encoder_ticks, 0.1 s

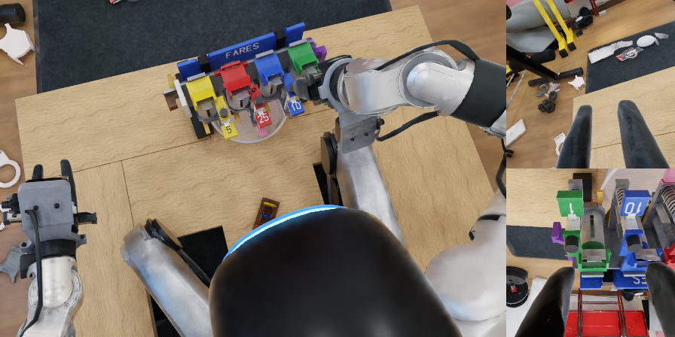R joints -73 -74 47 -14 -41 -34 62, 320 -152 414, 51 2 -86, 3 100 4, 52. L joints 8 87 5 -21 -57 1 16, 329 244 425, 96 -10 -26, -20 -90 -39, 20. Camera 118 34 942, 21 -9 -97, -38 -92 0
1218,1211,2588,1884,1579,1664,2758,52,2134,3038,2101,1810,1403,2060,2232,20

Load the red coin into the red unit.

1214,1235,2580,1857,1661,1673,2763,52,2134,3038,2101,1810,1403,2060,2232,21
